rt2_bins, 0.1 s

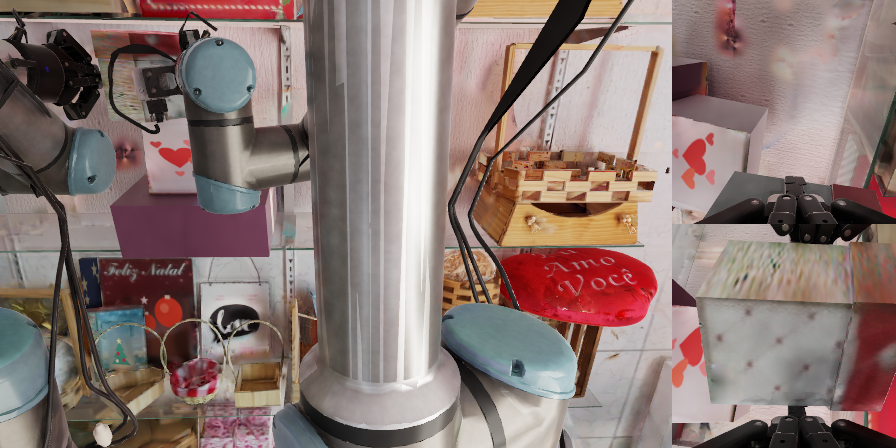R 474 130 351, 95 31 -8, 5 12 99, 0. L 467 270 346, 94 -31 -12, 17 13 98, 1. Camera -338 -59 421, 92 -5 -38, -5 -100 1

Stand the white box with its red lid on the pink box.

0 132 128 128 128 128 128 254 132 128 128 128 128 128 255
